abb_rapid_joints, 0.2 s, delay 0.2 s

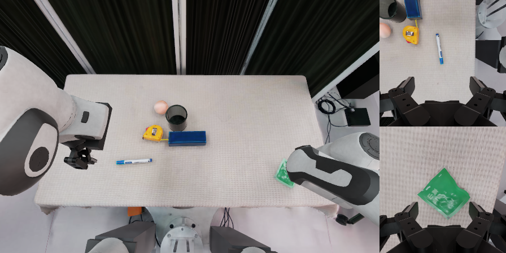R joints -17 0 -8 -159 0 159 9, 345 -413 82, 0 0 -100, -98 -18 0, 80. L joints -1 -41 0 -153 -1 113 45, 332 242 323, 1 -1 -100, -100 1 -1, 85. Camera 198 1 840, 36 0 -93, 6 -100 2
T_ROB_R: MoveAbsJ [-17.2,0.2,-8.0,-159.5,0.3,159.5,8.8], vmax, fine, tool0;
T_ROB_R: g_MoveTo 80.1;
T_ROB_L: MoveAbsJ [-0.6,-41.2,-0.2,-152.9,-0.7,112.5,45.1], vmax, fine, tool0;
T_ROB_L: g_MoveTo 84.9;

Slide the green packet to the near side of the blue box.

T_ROB_R: MoveAbsJ [-18.9,4.3,-8.8,-156.9,2.2,161.0,4.9], vmax, fine, tool0;
T_ROB_R: g_MoveTo 75.1;
